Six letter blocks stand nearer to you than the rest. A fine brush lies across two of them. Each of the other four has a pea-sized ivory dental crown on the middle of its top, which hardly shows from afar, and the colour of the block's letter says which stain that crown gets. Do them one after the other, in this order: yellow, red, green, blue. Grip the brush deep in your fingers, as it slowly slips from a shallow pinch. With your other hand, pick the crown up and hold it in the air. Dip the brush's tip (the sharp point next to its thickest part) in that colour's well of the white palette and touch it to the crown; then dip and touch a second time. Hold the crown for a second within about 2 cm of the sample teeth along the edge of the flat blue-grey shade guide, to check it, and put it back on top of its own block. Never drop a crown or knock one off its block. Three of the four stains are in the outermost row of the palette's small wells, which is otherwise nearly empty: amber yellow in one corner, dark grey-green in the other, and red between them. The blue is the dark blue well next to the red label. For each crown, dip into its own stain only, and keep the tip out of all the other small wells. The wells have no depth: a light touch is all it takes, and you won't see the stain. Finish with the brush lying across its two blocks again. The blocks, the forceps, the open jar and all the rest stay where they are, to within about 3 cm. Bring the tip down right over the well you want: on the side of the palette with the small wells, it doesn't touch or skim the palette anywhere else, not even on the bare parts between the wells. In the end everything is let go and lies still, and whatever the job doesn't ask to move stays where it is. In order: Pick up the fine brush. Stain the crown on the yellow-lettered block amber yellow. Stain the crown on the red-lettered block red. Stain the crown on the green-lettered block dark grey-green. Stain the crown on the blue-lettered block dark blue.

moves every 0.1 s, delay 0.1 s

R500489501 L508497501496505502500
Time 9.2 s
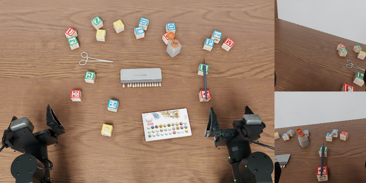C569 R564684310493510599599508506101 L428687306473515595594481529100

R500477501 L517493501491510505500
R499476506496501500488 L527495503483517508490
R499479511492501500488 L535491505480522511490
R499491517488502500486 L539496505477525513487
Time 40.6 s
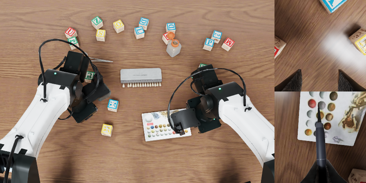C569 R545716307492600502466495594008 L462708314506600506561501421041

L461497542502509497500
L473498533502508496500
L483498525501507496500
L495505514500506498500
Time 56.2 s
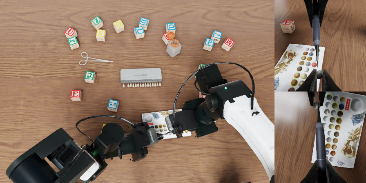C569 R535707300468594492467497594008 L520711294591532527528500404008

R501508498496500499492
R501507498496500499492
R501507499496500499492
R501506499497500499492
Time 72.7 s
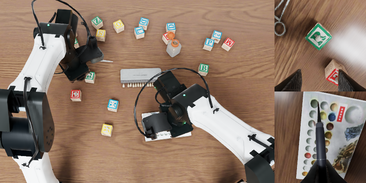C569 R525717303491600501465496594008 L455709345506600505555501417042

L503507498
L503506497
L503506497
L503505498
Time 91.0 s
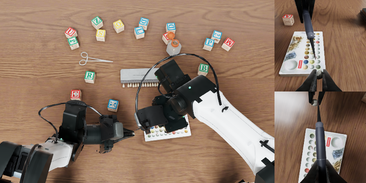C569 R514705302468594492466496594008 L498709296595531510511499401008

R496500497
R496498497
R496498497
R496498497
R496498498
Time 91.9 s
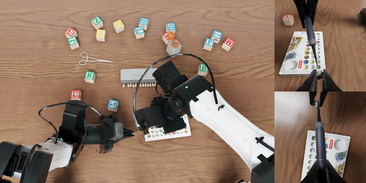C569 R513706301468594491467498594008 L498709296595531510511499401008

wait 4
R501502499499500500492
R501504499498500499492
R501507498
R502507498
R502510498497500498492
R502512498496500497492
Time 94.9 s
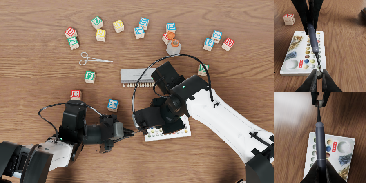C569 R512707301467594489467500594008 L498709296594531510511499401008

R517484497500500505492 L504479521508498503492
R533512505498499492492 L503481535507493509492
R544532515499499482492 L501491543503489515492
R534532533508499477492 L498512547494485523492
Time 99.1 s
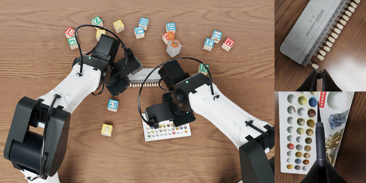C569 R527717311492600501467497594008 L489714341533592522557499418008

L434498526492503519492
L432502525492503520492
L443497523495504518492
L453493523499504515492
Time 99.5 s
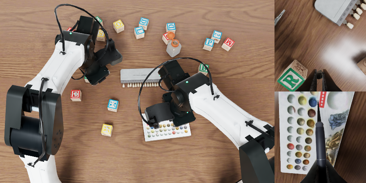C569 R527717311492600501467497594008 L470714346516598507558496418008

L468504516500504510492
L478515509501503506492
L486516506501502503492
L489514502
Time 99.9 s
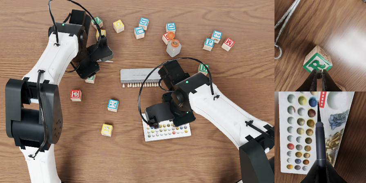C569 R527717311492600501467497594008 L462715349507600506555501417008

L495511499
L500508498
L500505499
L497504499
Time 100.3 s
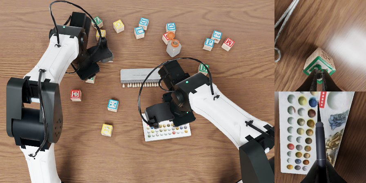C569 R527717311492600501467497594008 L462718350507600506555501416008

L497504499
L497504499
L498503500
L498503500
L498503500
L498502500
hold
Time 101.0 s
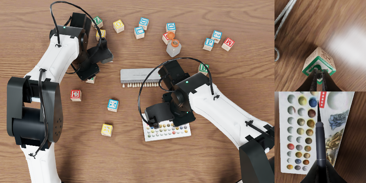C569 R527717311492600501467497594008 L461718349506600505555501416008

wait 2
L500500500500499500534
L500500500500499500534
L500500500500500500523
hold
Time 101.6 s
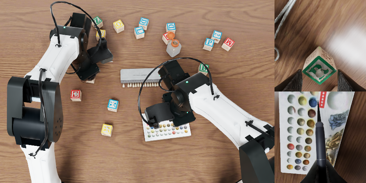C569 R527717311492600501467497594008 L461719349506600505555501417040

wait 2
L500475504503500499500
L501450507507500499500
L508451495508500499500
L516457484511500498500
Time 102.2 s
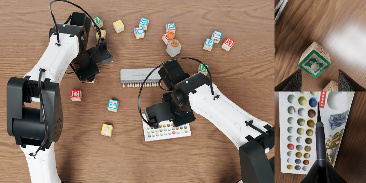C569 R527717311492600501467497594008 L461716348505600503555499417041

L526468460508500498500
L532480445505500498500
L532486443503499498500
L529486447503498498500
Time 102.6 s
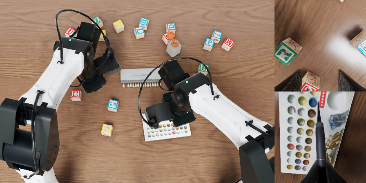C569 R527717311492600501467497594008 L468710337506600507554503416041

L521486463504497498500
L514487475504496498500
L506498488501496500500
L502508492497497502500
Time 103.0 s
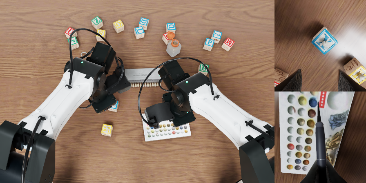C569 R527717311492600501467497594008 L476709321507600507554502416041

L500506497
L500505498
hold
L501498499
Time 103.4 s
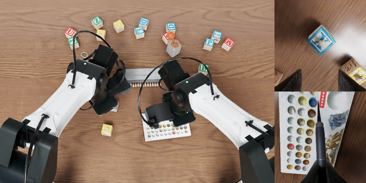C569 R527717311492600501467497594008 L476711320505600504556501417041

L501498499
L501498499
L501498499
L501498499
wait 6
L507495509503501498500
L513492518506501497500
L518498521505500497500
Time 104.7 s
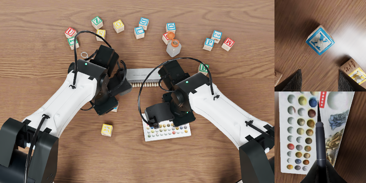C569 R527717311492600501467497594008 L476711320505600505555501417041

L522505524505500497500
L514517511500499500500
L506525498496499502500
L502520498497499501500
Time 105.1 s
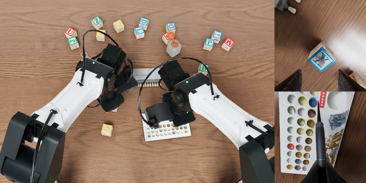C569 R527717311492600501467497594008 L481713324507599508555503416041

L500519498497499501500
L500514499
L500511499
L500509499
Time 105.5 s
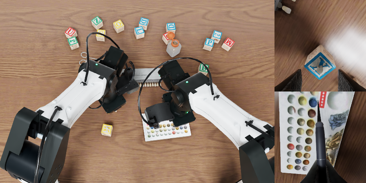C569 R527717311492600500467497594008 L482716323506600507555502417041

L500509499
L500509499
L500509499
L499507499
L500503499
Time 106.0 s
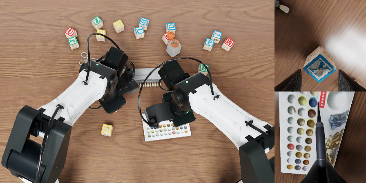C569 R527717311492600500467497594008 L482718323506600506555502417041

L500501500
hold
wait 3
L500501500500500500488
L500501500499500500488
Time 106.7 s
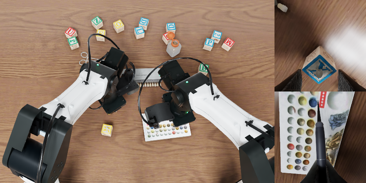C569 R527717311492600500467497594008 L482719323505600506555502417039

L500501500499500500464
L500500500500500500469
L500499501500500500491
L500498501500500500494
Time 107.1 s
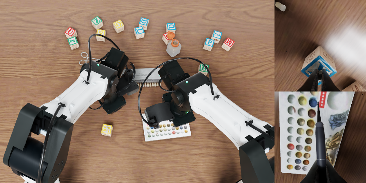C569 R527717311492600500467497594008 L482719323505600505555501417006

L500498501500500500494
L501498501500500500494
L502483505505500497494
L504468509510500495494
L509456507510501492494
L513448504508502490494
L513463498509505483494
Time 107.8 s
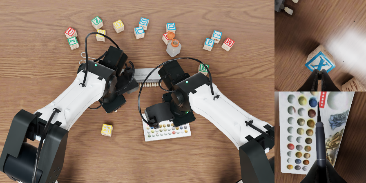C569 R527717311492600500467497594008 L482714323507599508555503417006

L513479495512509476494
L514488482512513471494
L514492473510515470494
L520489470511517468494
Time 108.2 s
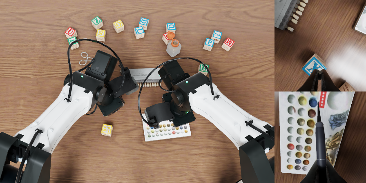C569 R527717311492600500467497594008 L486709322530593520550502414006

L523486469512517466494
L522486470511517467494
L521487470509517469494
L520488471508516470494
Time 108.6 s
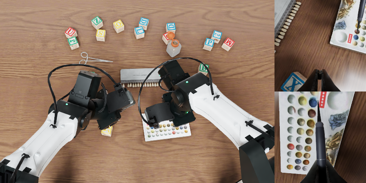C569 R527717311492600500467497594008 L490708315557578526540502408006

L519488471507514470494
L517496469503513473494
L514505467498513475494
R500503499499500499492 L515506467496513478494
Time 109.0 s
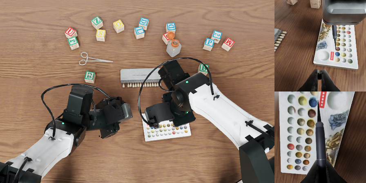C569 R527717311492600500467497594008 L496707309580554526528505404006

R501506498498500498492 L515505465495514480494
R502508498498500498492 L512499471496512483494
R502507499 L508499475495510487494
R502504499 L504501484495505493494
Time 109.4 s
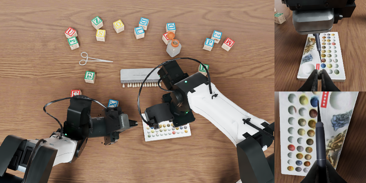C569 R528719310493600499467499594008 L501709303593533518517504402006

R501503500 L501502491496501498494
R501502501 L500502494497500500494
R501502501 L501501495
R500502501 L500500496
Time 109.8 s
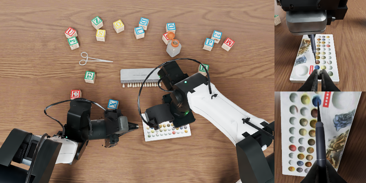C569 R528719310493600498467499594008 L501709301594530516516501401006

L500500496
L500500496
L500500497
L500500497
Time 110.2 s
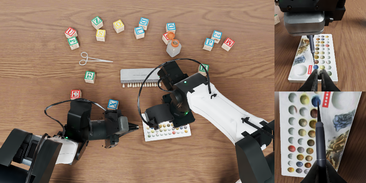C569 R528720310493600498467499594008 L501710301594531515516500401006

hold
hold
L500497501
L500497501
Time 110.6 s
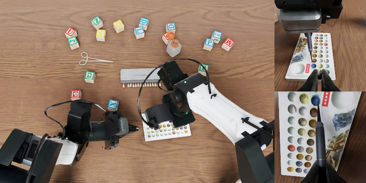C569 R528720310493600498467499594008 L501710300594531515516499401006

L500498501
hold
hold
R501503498498500499492
R502505496497500499492
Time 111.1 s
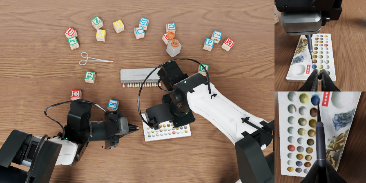C569 R528720310494600498467499594008 L501710300594531515516500401006

R502506496497500499492
R502505496497500499492
R502505497497500499492
R502506496497500498492
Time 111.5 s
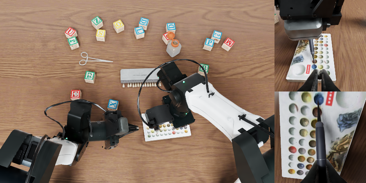C569 R528722310495600496467502594008 L501710300594531515516500401006

R500500500500500500492
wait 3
R498484503505500503492
R495468507511500506492
R492459508509500510492
R490455508505499513492
R484456502498499517492
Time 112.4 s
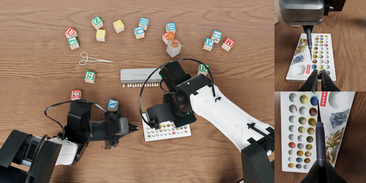C569 R528716310491600501467496594008 L501710300594531515516500401006

R478454500496498521492
R472452497496499524492
R468452495496500525492
R470470494501499519492
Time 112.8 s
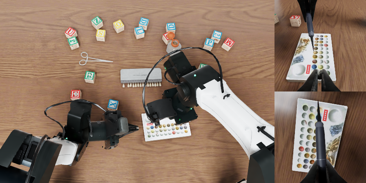C569 R523707308477597493467499594008 L501710300594531515516500401006

R473487494505498512492
R483501494502500506492
R492511490496501501492
R497506495496502501492
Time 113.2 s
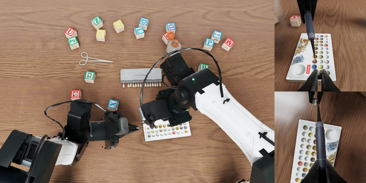C569 R517705306469595493465495594008 L501710300594531515516500401006

R496503498497501501492
R496499498
R496498499
R496497499
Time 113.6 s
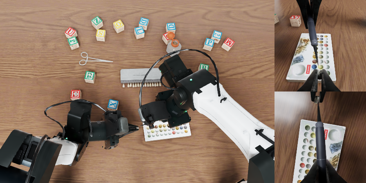C569 R517707306470595491466498594008 L501710300594531515516500401006

R496497499
R496497499
R497497499
R498497500
R498498500
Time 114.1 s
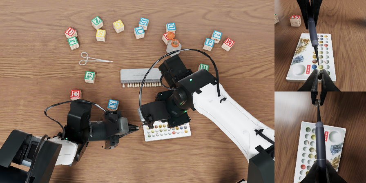C569 R516707305468594491466498594008 L501710300594531515516500401006

R499498501
R499498501
R500498501
R500498502
R500498502
R500498502
R499498502
R500499502
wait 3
R501502500499500500492
R501505499498500499492
R502508499
R502508499
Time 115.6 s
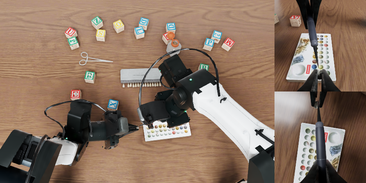C569 R516707305468594490466498594008 L501710300594531515516500401006

R502510498497500498492
R503512497496500498492
R503512497496500498492
R502511497496500498492
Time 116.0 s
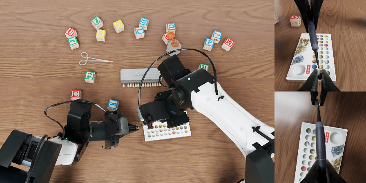C569 R516708305469594489466500594008 L501710300594531515516500401006

R503512497496500498492
R503512497496500498492
R500500500500500500492
R500500500
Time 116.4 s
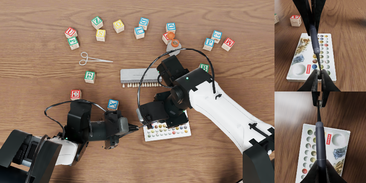C569 R516709305469594486466502594008 L501710300594531515516500401006

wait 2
R500487502505500502492
R499474503509500505492
R503474507510500504492
R508480510509501502492
R506501505502500498492
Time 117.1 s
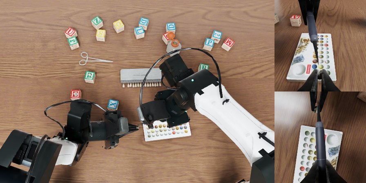C569 R515704306465593492466495594008 L501710300594531515516500401006

R504515499497500496492
R503514498496500496492
R504512498497500497492
R504507499
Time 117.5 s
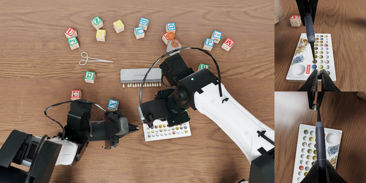C569 R515705306466594491467496594008 L501710300594531515516500401006

R503506499
R503506499
R504506499
R503506499
R503505499
R503505498
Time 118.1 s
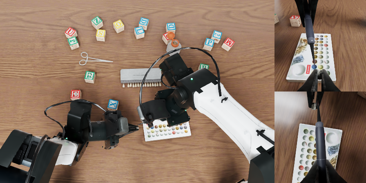C569 R515705306467594492467497594008 L501710300594531515516500401006

R502504498
R501503499
hold
hold
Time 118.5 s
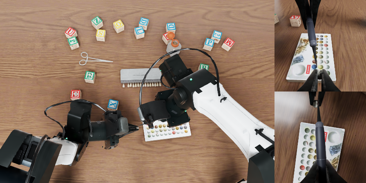C569 R516707306468594491467498594008 L501710300594531515516500401006

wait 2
R501502499499500499492
R502505498498500499492
R502508497497500498492
R502506497
R501505498498500499492
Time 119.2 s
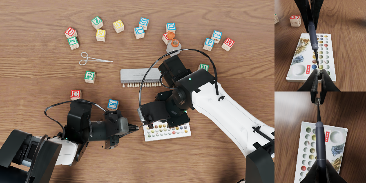C569 R516709305469594489467500594008 L501710300594531515516500401006

R501505499498500499492
R501506499497500499492
R500500500500500500492
R500500500
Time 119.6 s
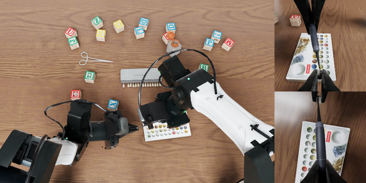C569 R517709305469594488467502594008 L501710300594531515516499401007

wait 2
R499486502505500502492
R498472503510500505492
R507472501507500506492
R515476499503500506492
R525502507502500496492
